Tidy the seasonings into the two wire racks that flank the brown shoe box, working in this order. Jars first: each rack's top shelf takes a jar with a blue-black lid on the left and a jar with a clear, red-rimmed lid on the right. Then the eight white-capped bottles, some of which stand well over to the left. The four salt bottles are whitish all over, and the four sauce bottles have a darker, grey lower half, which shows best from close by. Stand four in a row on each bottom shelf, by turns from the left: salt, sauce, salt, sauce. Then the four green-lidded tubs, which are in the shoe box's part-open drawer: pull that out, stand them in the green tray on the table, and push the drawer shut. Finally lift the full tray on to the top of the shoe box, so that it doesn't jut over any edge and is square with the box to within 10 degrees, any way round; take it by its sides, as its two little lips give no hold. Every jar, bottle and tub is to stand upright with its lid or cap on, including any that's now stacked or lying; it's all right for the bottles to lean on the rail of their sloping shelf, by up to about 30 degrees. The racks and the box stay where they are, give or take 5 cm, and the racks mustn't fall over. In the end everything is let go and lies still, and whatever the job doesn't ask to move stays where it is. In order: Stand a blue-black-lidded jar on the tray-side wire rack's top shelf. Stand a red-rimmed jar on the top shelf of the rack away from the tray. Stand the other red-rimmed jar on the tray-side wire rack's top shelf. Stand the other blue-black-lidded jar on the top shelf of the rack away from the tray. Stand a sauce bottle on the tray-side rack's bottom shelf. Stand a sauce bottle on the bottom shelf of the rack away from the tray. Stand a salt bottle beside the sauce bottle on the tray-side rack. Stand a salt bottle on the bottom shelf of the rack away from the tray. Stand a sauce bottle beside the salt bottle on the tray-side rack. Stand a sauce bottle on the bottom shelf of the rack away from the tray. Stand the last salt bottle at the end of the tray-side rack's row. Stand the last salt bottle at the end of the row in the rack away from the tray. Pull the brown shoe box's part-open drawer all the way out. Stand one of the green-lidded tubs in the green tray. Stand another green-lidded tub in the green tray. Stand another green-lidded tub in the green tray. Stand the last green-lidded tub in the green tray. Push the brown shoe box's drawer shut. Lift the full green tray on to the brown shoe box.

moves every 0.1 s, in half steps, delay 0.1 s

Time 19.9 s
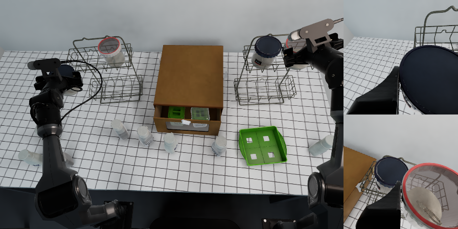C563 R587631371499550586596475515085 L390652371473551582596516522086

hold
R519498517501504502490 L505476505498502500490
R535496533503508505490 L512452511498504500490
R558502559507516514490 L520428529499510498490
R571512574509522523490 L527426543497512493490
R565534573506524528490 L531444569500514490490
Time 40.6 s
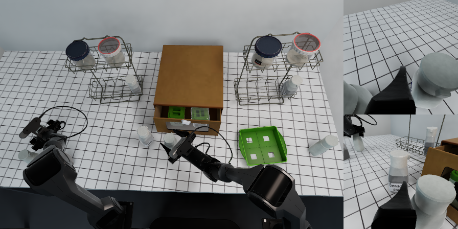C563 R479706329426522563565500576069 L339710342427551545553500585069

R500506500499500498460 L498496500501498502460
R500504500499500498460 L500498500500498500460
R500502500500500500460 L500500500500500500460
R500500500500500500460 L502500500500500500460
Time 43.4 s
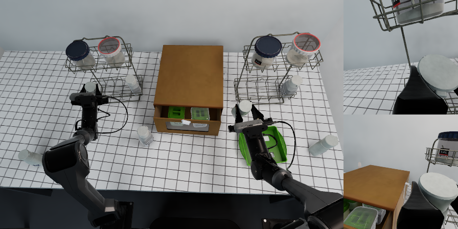C563 R555675349491495599599494509041 L400686385489502599597521510042

R623502597514524520490 L513466505513506499490
R618502600516522518490 L509466504513504499490
R601496594519518517490 L509466504512504501490
R588490587520514513490 L507466504512504501490
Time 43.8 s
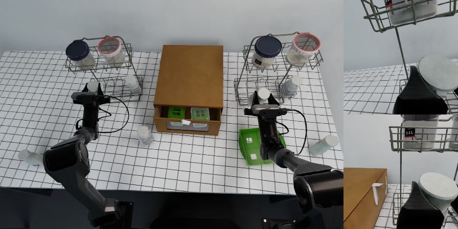C563 R575682365506495600600504494041 L401686385490501599597521510042

R564480569519510508490 L507470504510504500490
R546474556517508506490 L505478503508502500490
R525466533516504502490 L504486501
R513466515514500501490 L502492500
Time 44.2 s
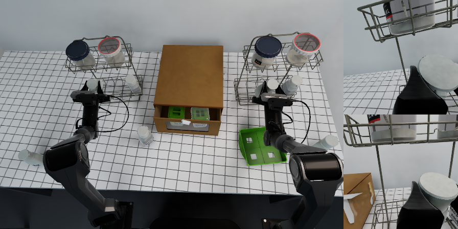C563 R584685376512493599599509489041 L402683386492497600598520509042

R507466504513500499490 L498496500
R506464501513500499490 L496496499
R504464501513500499490 L498496500
R504462501513500499490 L498496500
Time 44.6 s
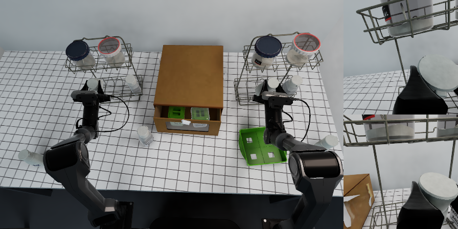C563 R584685376512493599599510488041 L402683386492496600598520509042

R504466499511500498490 L498496500
R502470499511500498490
R500478498508500500490
R500486498
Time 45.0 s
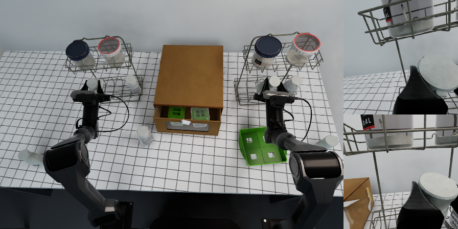C563 R585682376512488599599509489041 L402682386491496600598520509042

R500494498
hold
hold
hold
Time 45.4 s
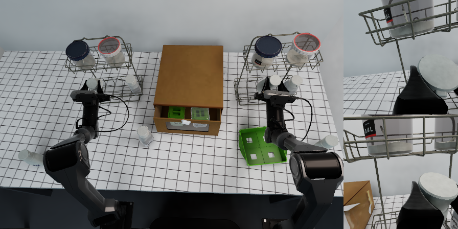C563 R585681376512487598599510489041 L402682386491496600598520509042

hold
R518504521490504498490 L525504516492512490490
R535506541480508497490 L549506534485524478490
R551522555466510494490 L585516551466536469490
R561542555454512493490 L610528557450542468490
R552564539454510493490 L597550543447532481490
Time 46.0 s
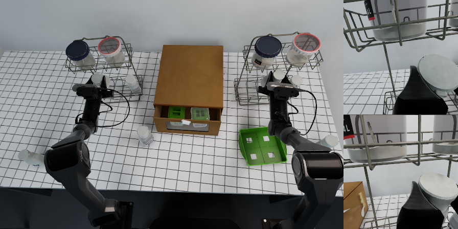C563 R591680384516497599599506484041 L412682394507508599599506492042

R542578522460506495490 L574566528452520495490
R523578506472504497490 L537570511467508500490
R513568499482502500490 L514572501477502501490
R503556497490500500490 L501570496486498499490
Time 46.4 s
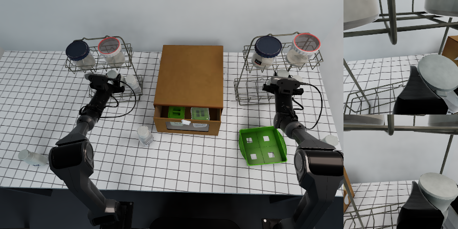C563 R596688386519511598598502481041 L423688397518524595598502481042

R502552492492500500490 L496564493490498500490
R499542494 L496552491492498500490
R501530494 L497538493
R501520496 L499528496
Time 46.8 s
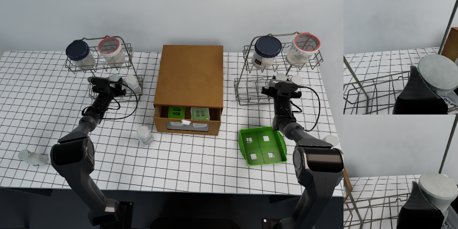C563 R597693385519514597598501481041 L422694396517528595598502482042

R500516498 L499524496
R499518498 L499524496
R499518498 L499526496
R500516498498500500514 L499522496497500497514
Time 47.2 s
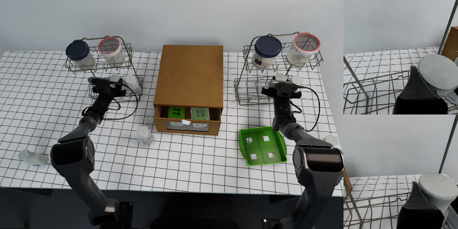C563 R597694385519514597598501481041 L422695396517528594598501482042

R500512498498500500513 L499514498499500498513
R499506498500500500511 L498506500498500500511
R499512498 L499512498
R499514498 L497514497
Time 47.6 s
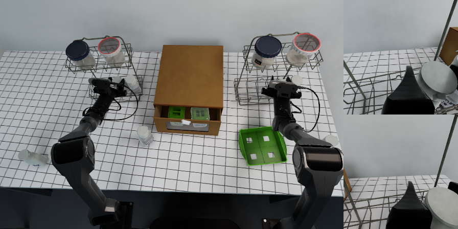C563 R597693385520512597598501480053 L423695396518527595598500481053

R499514498494500501500 L497514497
R499514498 L497512497
R499514498 L499510498
R495504478 L494498480
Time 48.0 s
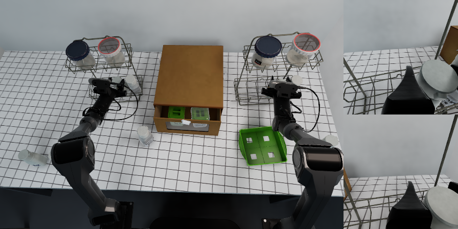C563 R597693385519513597598501480053 L423695396517528594598500482053

R491492461 L492486463
R483478442 L488470446
R476466437 L482458436500498498500
R455464432502494500500 L470460417500490498500
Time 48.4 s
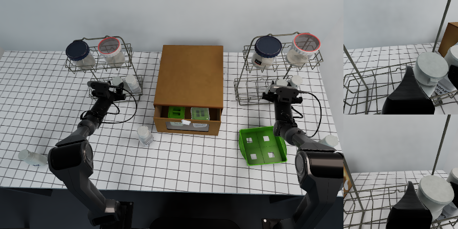C563 R595693377519517597598500480053 L421693388517531594598501482053

R433462429504490501500 L461466402499486498500
R398468429504480501500 L444480382496474499500
R371472428504472501500 L427490368494466499500
R351478434504466499500 L416502361494458499500
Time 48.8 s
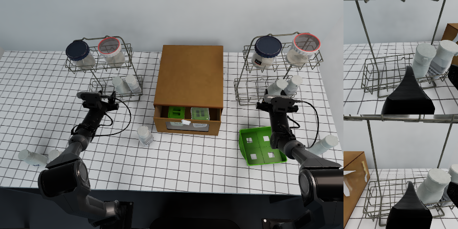C563 R583689366511517598599501488053 L415690373509532594600500491053

R342480438504464499500 L410508359494452499500
R339484443505462497500 L410514359496448499500
R340486446505462495500 L410516359496446499500
R342488446508460494500 L410520359498444500517
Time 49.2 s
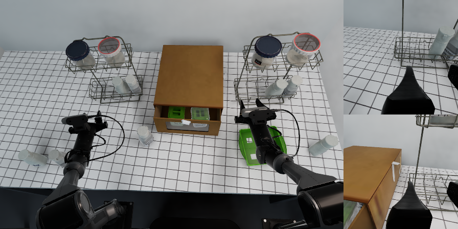C563 R553688354487518598599500514053 L399692346481537591598500521053

R340490446508460492500 L410520359498442500517
R341492444509460490500 L412522358500440500509
R341494444509460488500 L416522359500438500500
R341498444511460488500 L428518372502442500500
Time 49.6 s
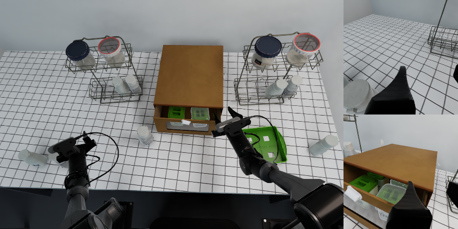C563 R526688344464517592592493538053 L385696322452538579585501552069

R340500446511462490500 L439514385502446500500
R340506448509464496517 L453510411502456500500
R340514448506466499517 L465508430502464500500
R343524451501468506508 L479504458502478500500
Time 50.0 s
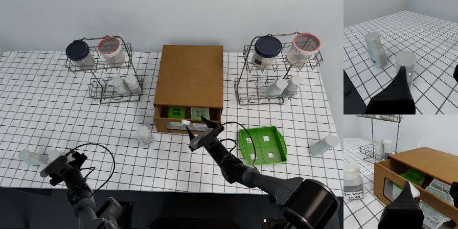C563 R499691334444517581581488558069 L376698306433538564569501572069

R345530451495470511500 L489500477502488500500
R362530457490476514500 L496498491
R378528461490478516500 L499498496
R405520469490484514500 L499498496
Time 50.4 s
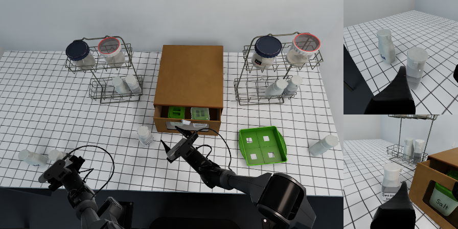C563 R476697327432517571572495570069 L375699304430538560565500576069

R424516476493488511500 L499498496
R454506487496492507500
R473502492499496504500
R486498497
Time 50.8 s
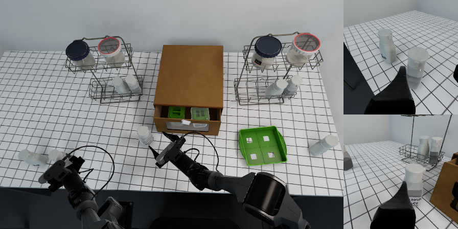C563 R468700324428517567568500573069 L375699303430538560565500576069

R490496498
R490496498
R492496498
R492498498
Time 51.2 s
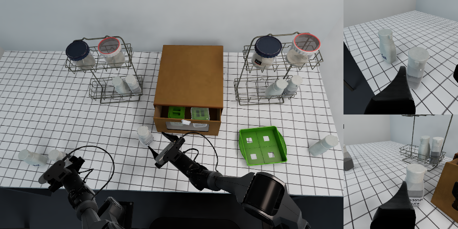C563 R467700324428517567568500573069 L375699303430538560565500576069

R496498499
hold
hold
hold
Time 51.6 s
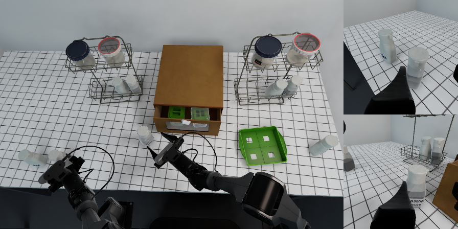C563 R467700323427516567568500574069 L375699303430538560565500576069

R482506516 L490506508
R464514529 L480514516
R451520542498498500500 L470520524
R450526548 L464526529
R452526548 L459524534
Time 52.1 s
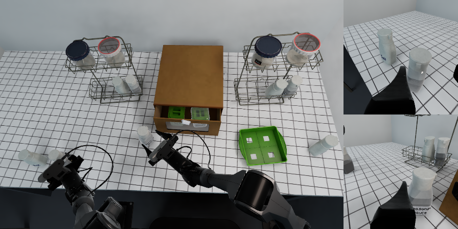C563 R459702328427516566567501574069 L372702306430538560565500576069

R457522550 L457518535
R465518543 L457516535
R470516538 L457518535
R486510525 L459518534
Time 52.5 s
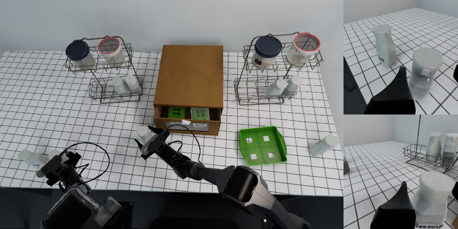C563 R451705335426516566567502574069 L366706311430538560565500576069

R496506516 L462516530
R504502511 L475510521
R504500509 L485504513
R506500508 L492500508
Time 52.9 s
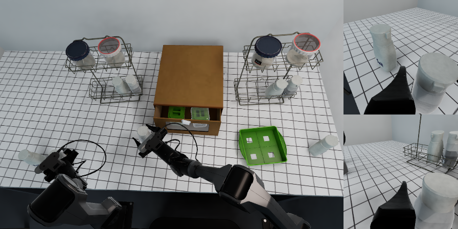C563 R450706336426517566567502574069 L362709314430538560565500576069

R506500508 L492500506
R504500507503500497460 L494500507
R503500503500500498460 L494500507
R502500500500500498460 L497500505
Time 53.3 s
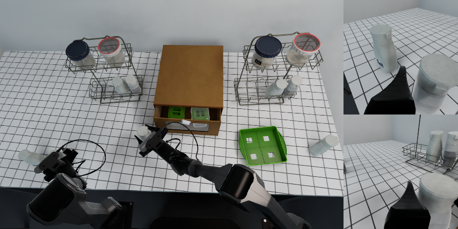C563 R451706337427517566567501574041 L361709314429538560565500576069

R500500500500500500460
R500500500500500500460
R500498500500500500460
L500500500498500500460
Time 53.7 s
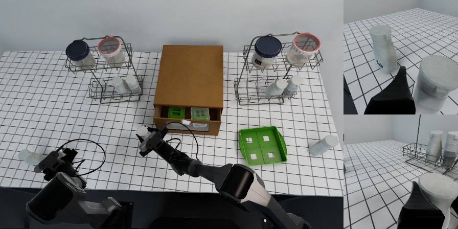C563 R451706337427517566567501574041 L361709314429538560565500576069

L500500500498500500460
L500500500498500500460
L500502498498500500460
L500502498498500500460
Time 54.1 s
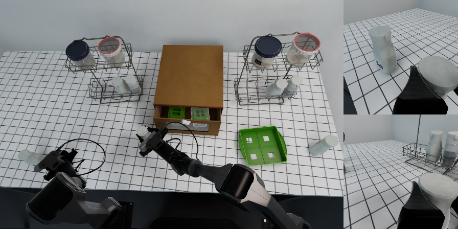C563 R451706337427517566567501574041 L361708315429537560565501576042

L500502498500500498460
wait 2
R500474498
R500450498
R509410496501506513490 L502484500
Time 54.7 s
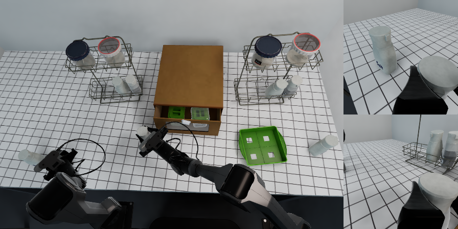C563 R451706336427519565566500575041 L361708315429538560565501576042

R517374496504512526490 L500464498
R539342493507524547490 L506440510501504502490
R557326487510532560490 L509418523506510508490
R581334488520538556490 L526406555511524513490
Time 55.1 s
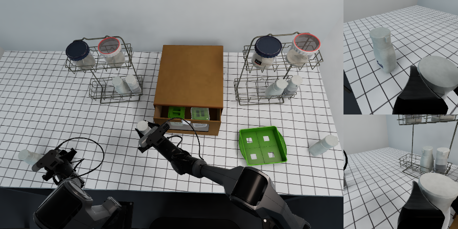C563 R456686336431507572572510568041 L362703314431540560566501575041

R600350495526540547490 L546402585517538516490
R629382512534542520490 L565408614522552520490
R651408523539542501490 L578414631528562521490
R667434533534540487490 L588422642533568518490
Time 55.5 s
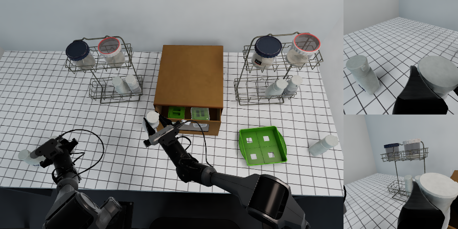C563 R472668336447487584583511555041 L371692330445531578582501557041

R679448544526538484490 L593430647536570515490
R681460545518534486490 L596438648537570509490
R678466540513530487490 L597440646537570507490
R674474537511530490490 L595448644536568504490
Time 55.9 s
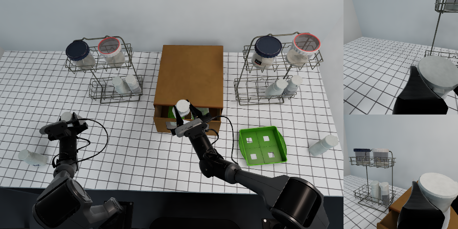C563 R502663345463485592593497537041 L384685354477516596597500523041

R670480536509530490490 L592454641532566503490
R668492536507532489490 L580466624524556502490
R668502538507532487490 L569476609518546502490
R661524542504534491490 L554482585512532501490
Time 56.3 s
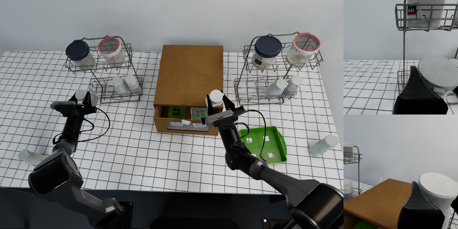C563 R531663352479486597597488519041 L396682376508506599600501492041

R656538545503536495490 L542486567510524500490
R645548555501534502490 L526484539508516500490
R639560564503534507490 L516486518508510500490
R615552570504528511490 L511484507507506497490
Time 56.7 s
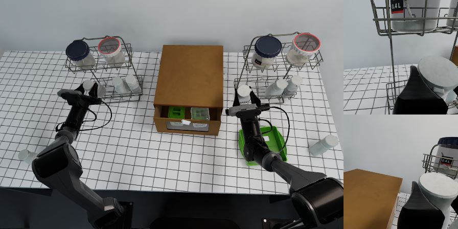C563 R556674361499491600599485500041 L400682384517505598599502483041

R593536575507524512490 L509484504507504497490
R564510567512516511490 L509482504509504498490
R546496556513512507490 L509482504509504498490
R525486533511506505490 L508482502506502499490
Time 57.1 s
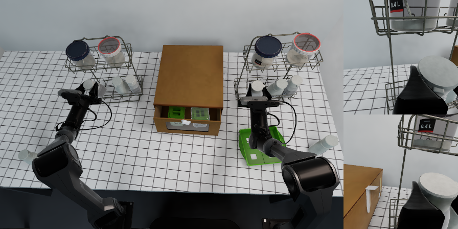C563 R570682373511492599599490488041 L401682384518504598598502482041

R511482515510502502490 L506486501
R503482505510500502490 L502490500
R499484504508500502490 L498490500
R501484502508500502490 L498492500
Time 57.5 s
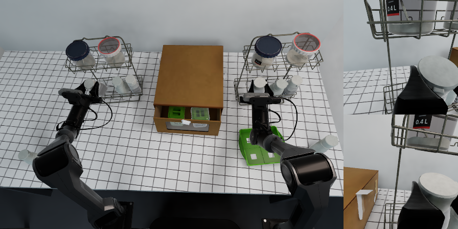C563 R571682375512491599599490487041 L401681384519503598598501481041

R501484502508500502490 L498494500
R502486500508500502490 L498496500
R500488500506500501490 L500496498
R500492500
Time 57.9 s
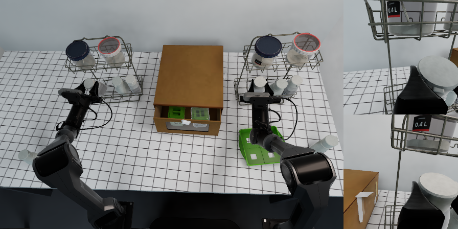C563 R571680375512489599599492487041 L401681384518503598598501482041

R500496500
hold
hold
hold
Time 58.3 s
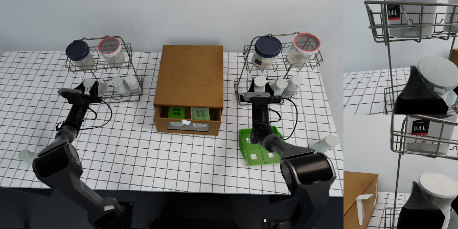C563 R571680375512488599599492487041 L401680384518502598598502482041

hold
R515502524495504505490 L507508524502504500490
R527504550491506510490 L514512546505508503490
R541522561480508516490 L522528563499512504490
R549544561471510520490 L528544566493514504490
R546564542469510517490 L526562547485512501490
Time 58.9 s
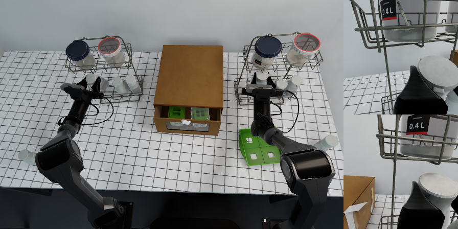C563 R576680384515494599599496484041 L404681393524500597597504476041

R537574525472508514490 L522576530480510499490
R521570507479504509490 L512574511482506498490
R511562498486502505490 L503566503488504499490
R504550493493502504490 L500554498492502500490
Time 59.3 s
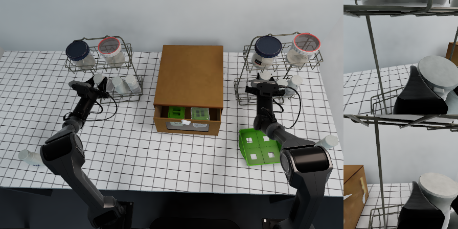C563 R580690387519506598598500481041 L407690396528507596596502472041

R503544488 L499548496
R500530490 L501536494
R497518493 L501528496
R497510495 L500522498
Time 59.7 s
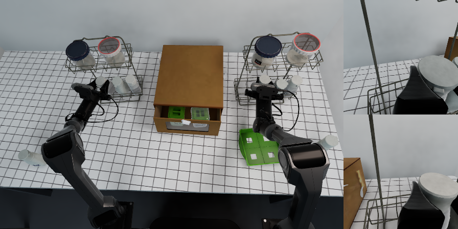C563 R581695386520507598598501480041 L408693395529508595596502471041

R497506495 L499520498
R495508495 L499520498
R495508495 L499520498
R497506497498498500514 L500518498497498497514
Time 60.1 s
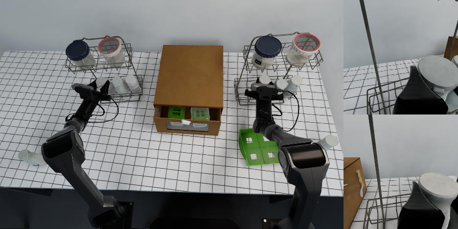C563 R581695386520508598598501480041 L408695395529508595596502471041

R497504497498498500514 L498510500499498498513
R496502499498500500512 L498504500500500500511
R499504498 L498508500
R499506498 L500510500
